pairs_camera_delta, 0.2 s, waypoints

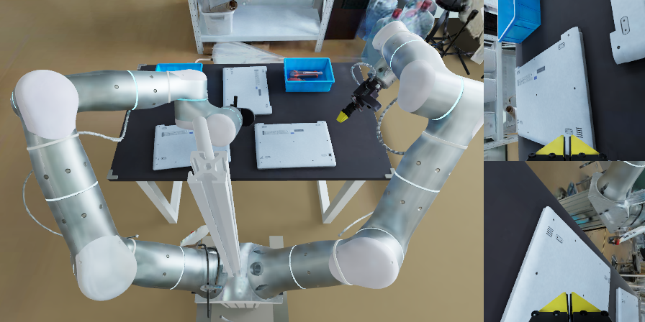R 398 -172 1091, -64 72 27, -58 -21 -79, 0. L -23 -205 1121, 12 -32 94, -6 94 33, 2. Camera 970, -2 -51 -86

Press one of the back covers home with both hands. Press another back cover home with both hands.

R: position x=-15 y=+24 z=-9 rotation rx=+2.9 ry=+0.7 rz=-5.3 | L: position x=+8 y=+31 z=-7 rotation rx=-6.2 ry=-1.4 rz=+0.5 grip=-2
